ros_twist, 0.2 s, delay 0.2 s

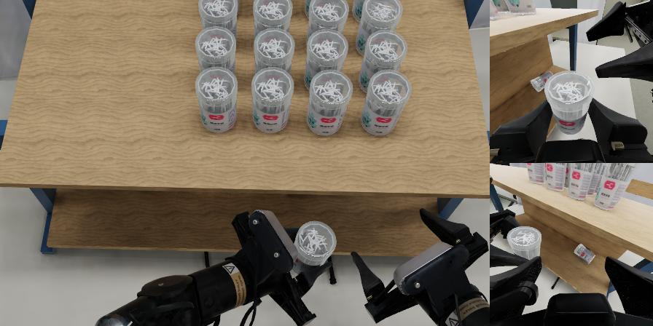R 265 -185 241, 84 36 -42, 46 -87 16, 99. L 270 -81 200, 43 -78 -45, -88 -48 0, 48. Camera 5 20 989, 45 -2 -89, -5 -100 0

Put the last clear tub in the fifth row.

right_twist: {linear: {x: 0.052, y: 0.003, z: -0.089}, angular: {x: -0.04, y: -0.04, z: 0.10}}
right_gripper: {position: 0.099}
left_twist: {linear: {x: 0.005, y: 0.034, z: 0.127}, angular: {x: 0.05, y: 0.01, z: 0.52}}
left_gripper: {position: 0.006}
